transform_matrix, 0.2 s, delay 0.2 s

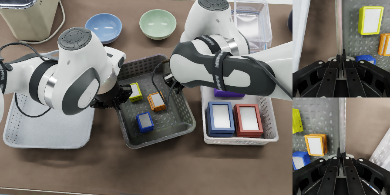R 484 -61 60, -6 13 -99, 37 -92 -15, 5. L 409 125 61, 6 -15 -99, 35 -92 16, 6. Camera 11 -2 858, 48 4 -88, 8 -100 -1
right matrix: 0.929 0.365 -0.064 0.484 0.371 -0.919 0.134 -0.061 -0.010 -0.148 -0.989 0.060; gripper: 0.005
left matrix: 0.934 0.354 0.057 0.409 0.358 -0.922 -0.149 0.125 0.000 0.160 -0.987 0.061; gripper: 0.006

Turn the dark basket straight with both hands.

right matrix: 0.972 0.231 -0.038 0.471 0.234 -0.961 0.150 -0.069 -0.002 -0.155 -0.988 0.061; gripper: 0.000
left matrix: 0.974 0.224 0.041 0.424 0.228 -0.961 -0.154 0.129 0.004 0.159 -0.987 0.062; gripper: 0.000
